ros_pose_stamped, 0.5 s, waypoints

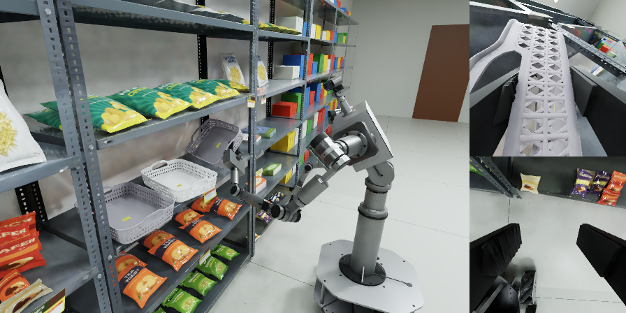R 525 -426 -423, 32 -3 -95, 0 -100 3, 72. L 781 99 127, 34 -79 50, -36 -60 -71, 49. Base. Head 26 32. Camera 203 1488 615, 36 -87 -34, -92 -38 0
right_pose: {position: {x: 0.5249, y: -0.4260, z: -0.4234}, orientation: {x: 0.986, y: 0.001, z: 0.165, w: 0.014}}
right_gripper: {position: 0.0720}
left_pose: {position: {x: 0.7808, y: 0.0995, z: 0.1267}, orientation: {x: 0.243, y: -0.437, z: 0.862, w: 0.086}}
left_gripper: {position: 0.0487}
base: {forward: 0.0000, left: 0.0000, turn_left: 0.000}
head: {pan: 0.449, tilt: 0.564}

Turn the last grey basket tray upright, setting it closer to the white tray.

right_pose: {position: {x: 0.5248, y: -0.4260, z: -0.4235}, orientation: {x: 0.986, y: 0.000, z: 0.165, w: 0.014}}
left_pose: {position: {x: 0.7711, y: 0.0713, z: 0.0682}, orientation: {x: 0.210, y: -0.596, z: 0.770, w: -0.091}}
left_gripper: {position: 0.0053}
base: {forward: -0.0001, left: 0.0000, turn_left: 0.000}
